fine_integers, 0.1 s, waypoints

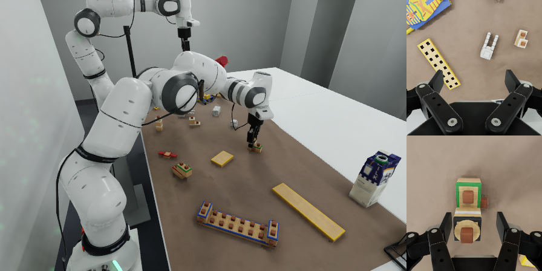R 667 -134 44, -1 0 -100, -73 -68 1, 62. L 487 397 354, 3 1 -100, -11 -99 -1, 88. Camera 146 -903 647, 28 80 -53, 95 -33 0
66722,-13364,4430,28725,-12582,-104,6160,48705,39742,35401,-31248,1791,-508,8758

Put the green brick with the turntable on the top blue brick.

67309,-13206,4071,28731,-12624,-49,6242,48707,39737,35404,-31247,1793,-510,8760
